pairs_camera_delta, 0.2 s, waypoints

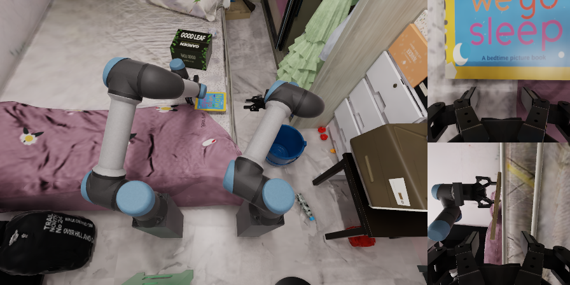R 209 -244 1390, -100 5 -3, -1 47 88, 55. L -138 -277 1396, 20 47 86, -4 88 -47, 60. Camera 1557, 0 -47 -88

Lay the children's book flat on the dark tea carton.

R: grip=-1 | L: position x=+40 y=+0 z=-1 rotation rx=+0.1 ry=+0.1 rz=+0.0 grip=+1
